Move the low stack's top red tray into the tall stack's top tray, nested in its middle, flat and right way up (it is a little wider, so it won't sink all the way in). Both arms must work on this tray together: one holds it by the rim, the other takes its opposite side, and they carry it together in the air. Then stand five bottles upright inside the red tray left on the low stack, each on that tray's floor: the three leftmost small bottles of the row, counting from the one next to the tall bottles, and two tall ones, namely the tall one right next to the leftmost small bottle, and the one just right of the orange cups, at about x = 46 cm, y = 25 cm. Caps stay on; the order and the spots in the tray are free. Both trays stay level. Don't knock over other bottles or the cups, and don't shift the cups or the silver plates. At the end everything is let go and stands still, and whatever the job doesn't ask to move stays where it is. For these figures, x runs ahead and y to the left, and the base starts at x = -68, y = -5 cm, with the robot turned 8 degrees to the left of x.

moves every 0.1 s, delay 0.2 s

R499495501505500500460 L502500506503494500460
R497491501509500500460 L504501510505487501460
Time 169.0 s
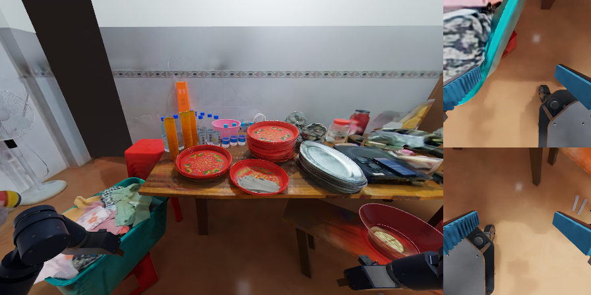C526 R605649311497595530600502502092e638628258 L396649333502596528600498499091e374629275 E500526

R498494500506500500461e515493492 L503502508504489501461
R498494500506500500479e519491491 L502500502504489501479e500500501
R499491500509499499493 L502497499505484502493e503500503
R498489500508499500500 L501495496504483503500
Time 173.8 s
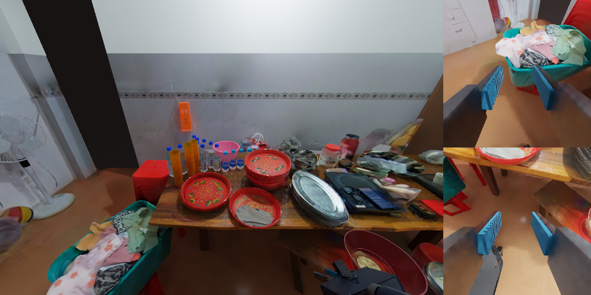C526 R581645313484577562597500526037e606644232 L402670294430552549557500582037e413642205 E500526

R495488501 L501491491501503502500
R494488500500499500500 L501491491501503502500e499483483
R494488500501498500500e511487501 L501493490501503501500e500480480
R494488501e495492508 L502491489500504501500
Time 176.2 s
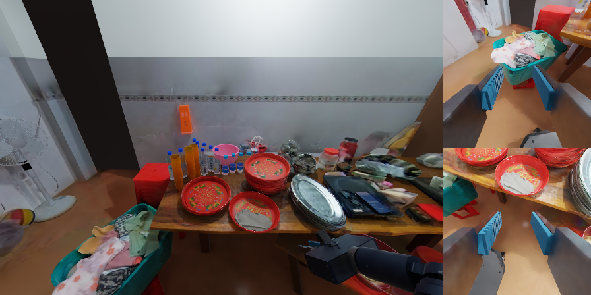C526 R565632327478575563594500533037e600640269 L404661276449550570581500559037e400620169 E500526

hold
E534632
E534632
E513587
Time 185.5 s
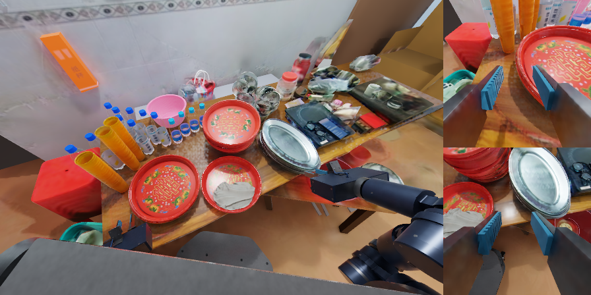C552 R579620315486575565598500522037e608626254 L413648284458550576587500549036e396607178 E507553

R496499502e499499501
R486498508501499501500e498497505
R472495515502498502500e496495508
R458493521504497503500e493493513
R445493524505495504500e491491515
R435494524505495504500e489488519
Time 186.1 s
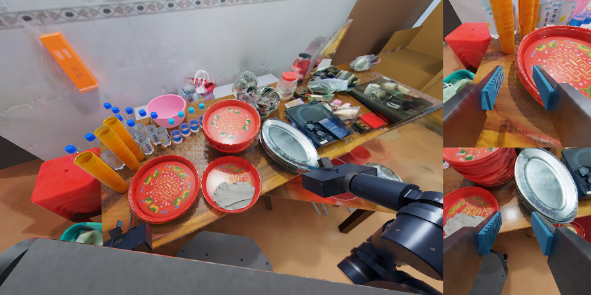C552 R567618321482572566597502525037e606624257 L413648284458550576587500549036e396607178 E507553

R426496523505494504500e487485522
R420499520506493504500e485484522
R416504516506493504500e484483521
R416510510506492503500e483481521
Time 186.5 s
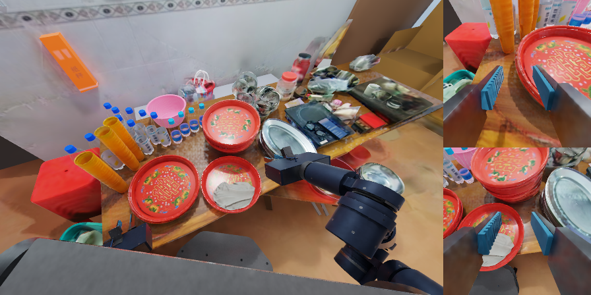C552 R535617331471566570594506533037e600619265 L413648284458550576587500549036e396607178 E507553

R420515506505492503500e483480520
R425522503505492502500e482480519
R433527502505492502500e483480517
R442531501504492501500e483480515
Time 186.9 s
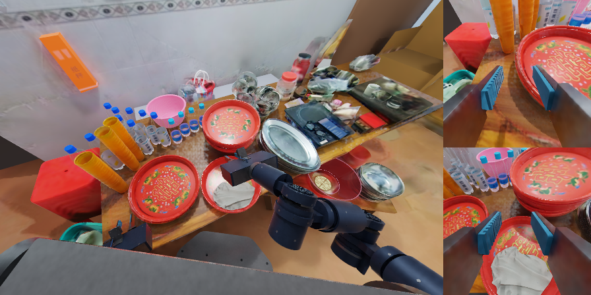C553 R501627332460559570589508544037e594613273 L414650282458550575587500549036e397608176 E507553

R453531501504492500500e484482512
R462531503503493499500e485482511
R471529504502494499500e486484509
R479525505503495499500e489487507
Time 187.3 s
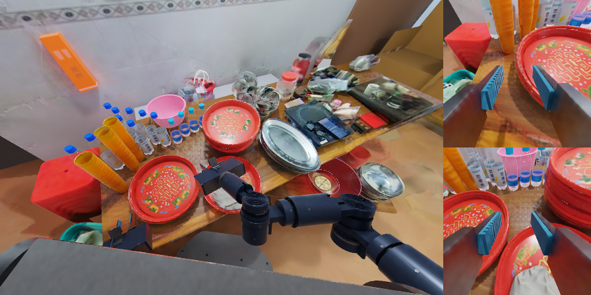C553 R480640333452555568584506554037e587605278 L414650282458550575587500549036e397608176 E507553

R486520505502496499500e491489505
R492515505501497499500e494492504
R495508503e496495502
R498502501e499498500
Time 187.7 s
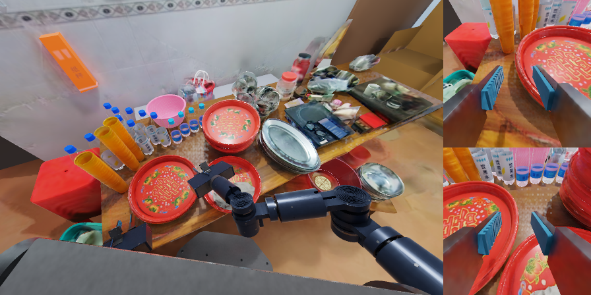C553 R473650335448554566580504559037e583600281 L414650282458550575587500549036e397608176 E507553

hold
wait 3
R498503502e498500499
R492513508e490502496
R487521514e482504492
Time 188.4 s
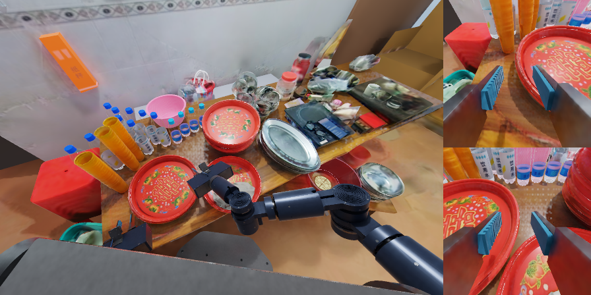C553 R472651336448554566580504559037e580600280 L414650282458550575587500549036e397608176 E507553

R484525516e477504489
R485523517e476503488
R489517515e480503489
R494509509e488502492
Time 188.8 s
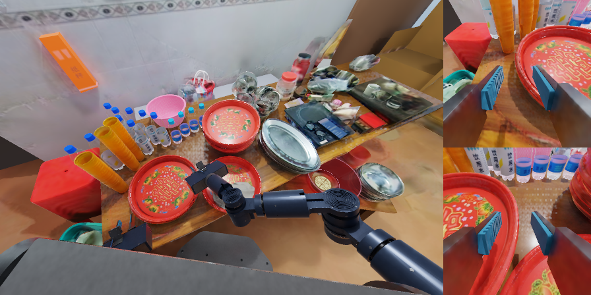C553 R467661344448554567580504559037e574601277 L414650282458550575587500549036e397608176 E507553

R497503502e495500497
hold
hold
hold
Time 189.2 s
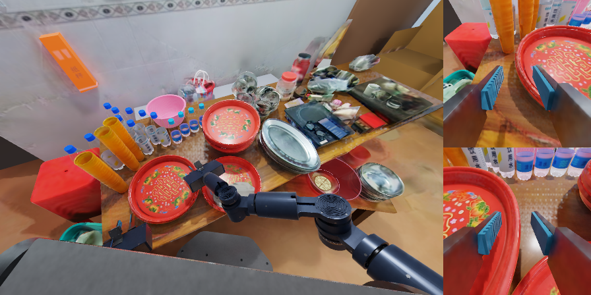C553 R465664346448554566580504560037e569602275 L414650282458550575587500549036e397610177 E507553

hold
L496509511501498500500e503509508
L484529535504494499500e507528525
L470540552507490498500e508538538
L470530544506491499500e506530533
L487510519502496499500e503513515
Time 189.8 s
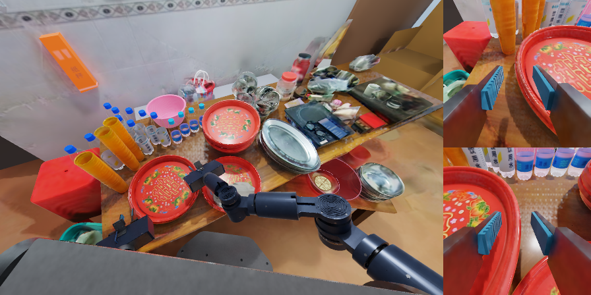C552 R463662349448554567580504559037e568600278 L405659298452546574583496556036e397614186 E507553

L497499505
hold
hold
hold
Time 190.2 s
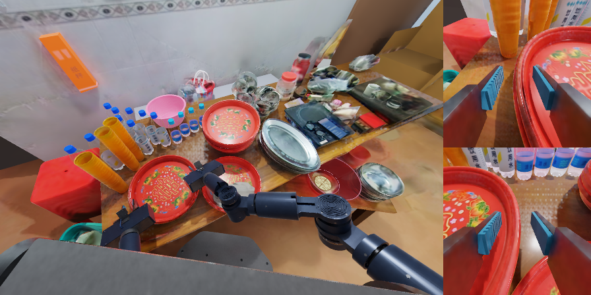C552 R463662349448554567580504559037e568600278 L401662303450545574581494559036e398620193 E507553

R500499500500500500464 L500500500500500500464
R500499500500500500464 L500500500500500500464
R500500500500500499482 L500500500500500500482
R500500500500500500490 L500500500500500500492
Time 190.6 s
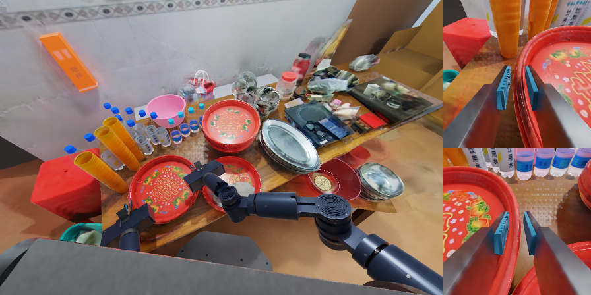C552 R463662349448554566580504560011e568600278 L402662303450545574581494559009e398620193 E507553

R500499501500499500491 L500500500500500500492
R500500500500500500491 L500500500500500500492
R500494500 L500493500
R500488500 L500487500
